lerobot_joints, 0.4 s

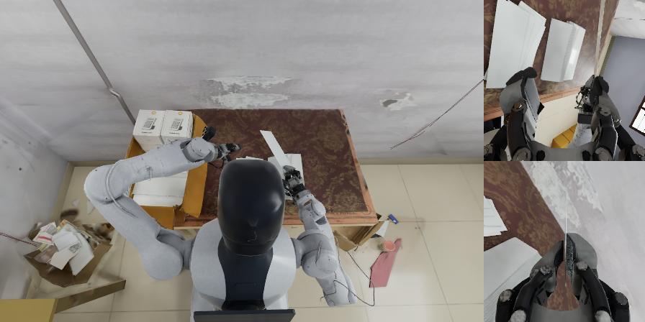R joints 68 60 -82 -133 -115 -13 1, 417 -221 216, 92 38 -1, 23 -52 82, 1. L joints 128 51 -139 -113 -106 21 -4, 453 29 301, 42 -59 -69, 22 -67 71, 60. Camera -110 22 1267, 47 -3 -88, -2 -100 2
{"right_j1.pos": 67.8, "right_j2.pos": 60.0, "right_j3.pos": -82.4, "right_j4.pos": -132.7, "right_j5.pos": -115.4, "right_j6.pos": -13.2, "right_j7.pos": 0.7, "right_grip.pos": 1, "left_j1.pos": 127.8, "left_j2.pos": 50.7, "left_j3.pos": -138.6, "left_j4.pos": -113.2, "left_j5.pos": -105.7, "left_j6.pos": 20.7, "left_j7.pos": -4.0, "left_grip.pos": 50}

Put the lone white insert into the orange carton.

{"right_j1.pos": 73.6, "right_j2.pos": 60.9, "right_j3.pos": -89.7, "right_j4.pos": -131.5, "right_j5.pos": -114.1, "right_j6.pos": -15.5, "right_j7.pos": 2.3, "right_grip.pos": 0, "left_j1.pos": 131.9, "left_j2.pos": 55.0, "left_j3.pos": -141.5, "left_j4.pos": -112.2, "left_j5.pos": -113.0, "left_j6.pos": 18.7, "left_j7.pos": 1.0, "left_grip.pos": 45}
